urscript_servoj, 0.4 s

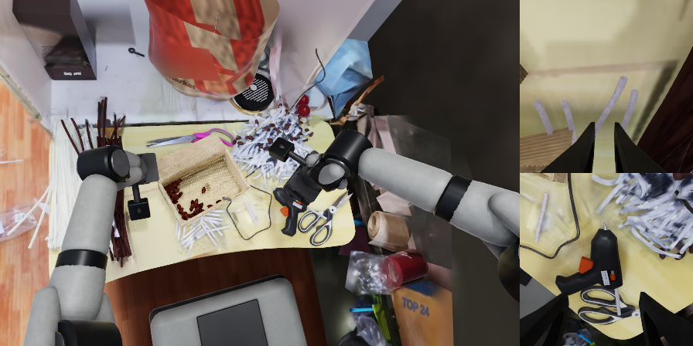R joints -84 30 -97 -76 88 56 -7, 427 -178 129, 0 0 -100, 63 -78 0, 59. L joints -42 18 -34 -55 -109 -61 -28, 558 183 21, 23 1 -97, 2 100 2, 15. Camera 307 123 806, 23 -30 -93, -24 -94 24
servoj([-1.4703, 0.5306, -1.7003, -1.3247, 1.5438, 0.9749, -0.1220]) # right
rq_move(88) # right
servoj([-0.7322, 0.3088, -0.5851, -0.9673, -1.9051, -1.0615, -0.4895]) # left
rq_move(211) # left

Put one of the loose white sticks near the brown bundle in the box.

rq_move(84) # right
servoj([-0.7266, 0.2872, -0.5714, -0.9277, -1.9514, -1.0546, -0.4528]) # left
rq_move(255) # left
